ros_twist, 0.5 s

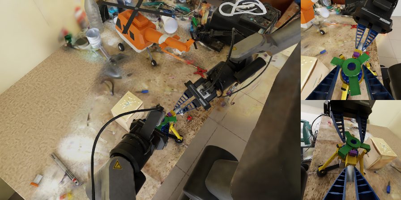R 241 -84 118, 36 81 -46, 92 -23 31, 14. L 264 -1 142, 5 -86 -51, -100 -5 0, 50. Camera 156 215 733, 27 -40 -88, -82 -57 0

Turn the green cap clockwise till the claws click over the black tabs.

right_twist: {linear: {x: 0.000, y: 0.000, z: 0.000}, angular: {x: 0.00, y: 0.00, z: 0.00}}
right_gripper: {position: 0.000}
left_twist: {linear: {x: -0.004, y: 0.000, z: -0.001}, angular: {x: 0.02, y: -0.01, z: 0.22}}
left_gripper: {position: 0.050}
